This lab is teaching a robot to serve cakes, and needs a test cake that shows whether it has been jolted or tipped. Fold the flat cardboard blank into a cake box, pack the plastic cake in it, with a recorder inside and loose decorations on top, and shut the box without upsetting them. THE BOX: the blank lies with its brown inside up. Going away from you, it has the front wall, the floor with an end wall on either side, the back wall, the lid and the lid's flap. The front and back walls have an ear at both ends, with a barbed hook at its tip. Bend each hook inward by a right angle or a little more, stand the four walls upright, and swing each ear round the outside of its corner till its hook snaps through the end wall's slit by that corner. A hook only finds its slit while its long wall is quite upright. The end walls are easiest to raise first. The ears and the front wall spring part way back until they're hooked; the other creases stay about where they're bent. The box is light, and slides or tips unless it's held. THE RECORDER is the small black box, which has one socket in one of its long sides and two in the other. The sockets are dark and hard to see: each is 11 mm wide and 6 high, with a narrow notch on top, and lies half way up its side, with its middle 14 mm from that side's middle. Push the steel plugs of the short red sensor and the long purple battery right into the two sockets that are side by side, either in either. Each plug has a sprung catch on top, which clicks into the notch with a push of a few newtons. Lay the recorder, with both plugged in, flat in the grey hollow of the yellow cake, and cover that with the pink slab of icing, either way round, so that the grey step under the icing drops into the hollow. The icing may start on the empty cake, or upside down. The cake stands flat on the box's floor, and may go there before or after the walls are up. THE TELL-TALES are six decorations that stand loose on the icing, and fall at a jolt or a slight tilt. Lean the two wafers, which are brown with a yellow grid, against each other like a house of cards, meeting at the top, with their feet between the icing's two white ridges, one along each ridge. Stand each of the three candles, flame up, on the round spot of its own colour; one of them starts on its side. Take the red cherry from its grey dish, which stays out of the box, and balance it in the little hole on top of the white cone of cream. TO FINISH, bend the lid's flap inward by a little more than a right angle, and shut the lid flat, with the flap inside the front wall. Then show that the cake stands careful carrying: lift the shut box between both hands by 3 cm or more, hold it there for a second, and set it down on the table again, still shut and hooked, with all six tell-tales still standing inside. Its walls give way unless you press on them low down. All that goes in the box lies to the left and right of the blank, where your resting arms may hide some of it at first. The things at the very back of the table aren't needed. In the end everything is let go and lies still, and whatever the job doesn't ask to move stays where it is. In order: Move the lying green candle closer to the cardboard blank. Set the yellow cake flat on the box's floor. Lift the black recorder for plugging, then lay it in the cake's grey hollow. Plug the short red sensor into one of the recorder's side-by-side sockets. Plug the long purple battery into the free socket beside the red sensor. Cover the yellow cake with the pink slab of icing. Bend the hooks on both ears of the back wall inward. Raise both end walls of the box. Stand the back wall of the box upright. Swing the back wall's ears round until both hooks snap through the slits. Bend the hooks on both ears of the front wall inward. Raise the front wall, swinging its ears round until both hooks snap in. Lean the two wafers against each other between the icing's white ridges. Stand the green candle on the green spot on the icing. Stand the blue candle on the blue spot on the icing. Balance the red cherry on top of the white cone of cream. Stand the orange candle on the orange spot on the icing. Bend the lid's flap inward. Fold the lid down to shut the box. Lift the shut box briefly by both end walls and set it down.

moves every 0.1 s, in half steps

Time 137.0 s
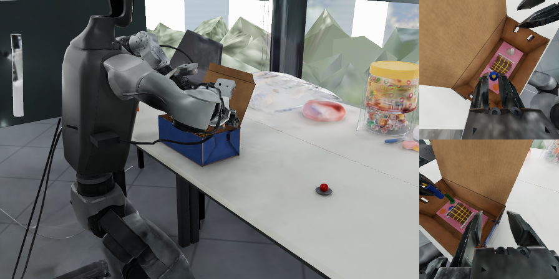C522 R520599516535551579590504457043e497562436 L492599542557580479465501406014e430562574

R611476408510548492500 L491568484508496527490
R611486404505548496500 L493548493503498514490
R611498401498550503500 L494524498
R610508396492550509500 L501508498
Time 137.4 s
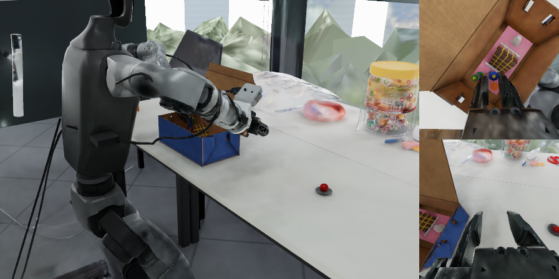C522 R538598499556551565575503434043e493552432 L491607541549585482467499406014e435565573

R608520392484550516500
R608530385481552521500 L501498496
R602540383477552530500 L499498494
R595550378474552538500 L499500494
